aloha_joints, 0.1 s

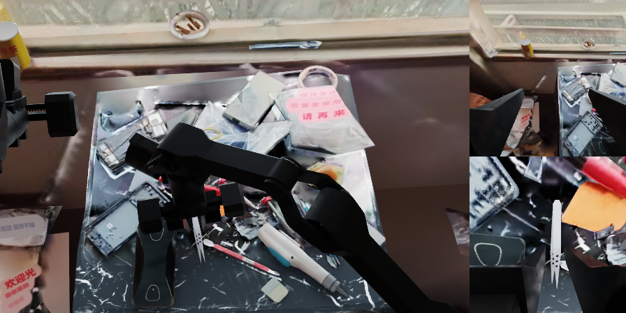R joints 54 142 124 -75 0 47, 275 67 15, -3 -5 -100, 12 -99 5, 24. L joints 1 69 74 -43 0 1, 352 314 291, 78 1 -62, 1 -100 -2, 86. Camera -266 35 1000, 58 -4 -82, -8 -100 0
[0.012, 1.204, 1.284, -0.752, -0.004, 0.014, 1.00, 0.945, 2.484, 2.165, -1.305, 0.007, 0.825, 0.28]

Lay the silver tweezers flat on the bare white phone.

[0.012, 1.204, 1.284, -0.752, -0.004, 0.014, 1.00, 0.945, 2.487, 2.171, -1.308, 0.006, 0.825, 0.00]
